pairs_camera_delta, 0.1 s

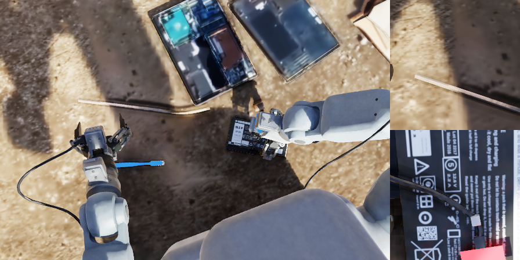R 205 20 1459, -17 12 98, 20 -97 16, 101. L -239 -30 1230, -17 -71 68, 98 -21 2, 101. Camera 1452, 0 -16 -99

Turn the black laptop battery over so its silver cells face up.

R: position x=+1 y=+3 z=+3 rotation rx=-0.1 ry=+0.1 rz=-0.1 grip=-35 | L: position x=+0 y=+0 z=+0
